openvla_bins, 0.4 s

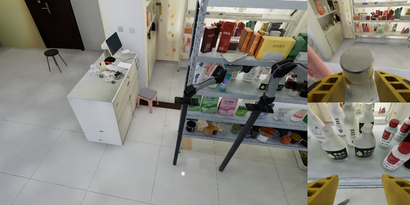R 1145 -146 1388, 13 -21 97, 99 10 -11, 66. L 825 -373 1644, -2 -45 89, 100 1 2, 42. Camera 1031, 0 -72 -69

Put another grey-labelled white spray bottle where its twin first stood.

128 128 128 128 128 128 180 128 128 128 127 128 128 39
